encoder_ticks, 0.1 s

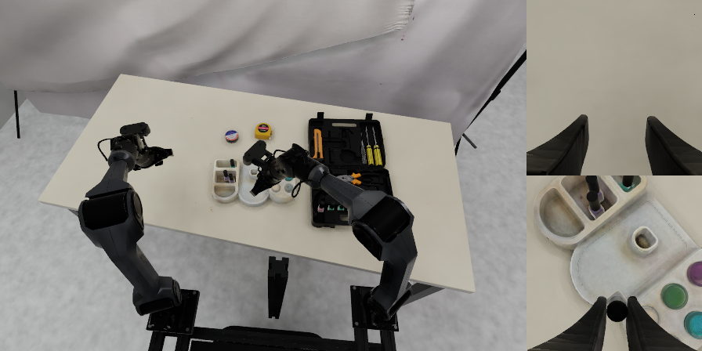R joints 44 109 -81 5 42 -12, 349 25 139, 31 31 -90, 75 -66 2, 14. L joints 19 105 -72 -1 40 1, 414 386 136, 36 9 -93, 24 -97 0, 39. Camera -132 15 962, 51 1 -86, 0 -100 -2
2549,3283,1125,2103,2530,1911,14,2269,3238,1226,2039,2498,2064,39

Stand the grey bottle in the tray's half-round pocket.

2593,3357,1015,2084,2554,1962,0,2269,3238,1226,2039,2498,2064,40
